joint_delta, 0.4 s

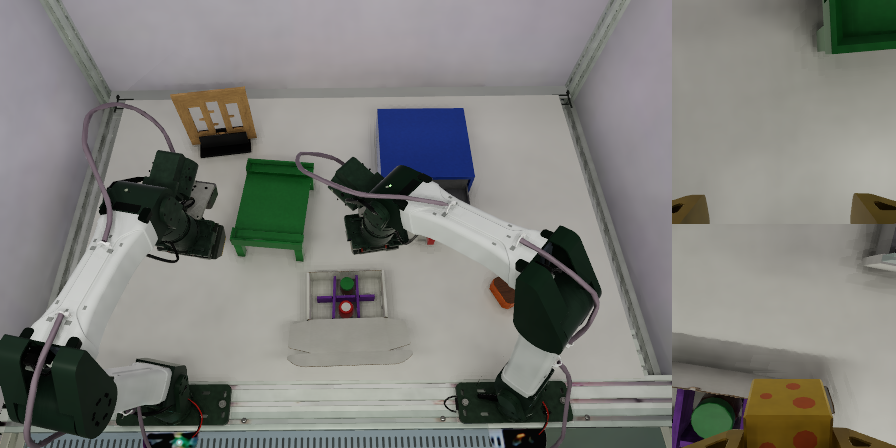R joints 46 100 83 -61 6 36, 266 -53 124, 23 7 -97, 17 -99 -3, 26. L joints -12 73 64 -66 0 -1, 250 256 153, 26 -5 -97, -17 -98 0, 47. Camera -168 6 954, 50 0 -87, -1 -100 -1

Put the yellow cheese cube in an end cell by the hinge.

R600506529457556654494 L500500500500500500501
